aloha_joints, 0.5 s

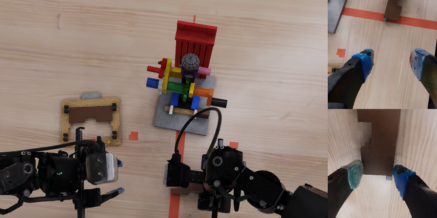R joints 28 26 -72 80 24 29 -66, 190 -77 22, -2 -1 -100, 100 -3 -2, 34. L joints -19 -70 67 105 -25 -26 0, 181 102 128, 17 -70 -69, -98 -18 -5, 40. Camera 45 9 909, 33 3 -94, 9 -100 0
[-0.333, -1.217, 1.175, 1.826, -0.428, -0.446, -0.009, 0.43, 0.487, 0.451, -1.260, 1.395, 0.414, 0.502, -1.152, 0.37]

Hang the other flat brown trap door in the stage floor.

[-0.207, -0.869, 1.201, 1.208, -0.209, -0.202, -0.815, 0.54, 0.482, 0.483, -1.070, 1.389, 0.753, 0.480, -1.180, 0.00]
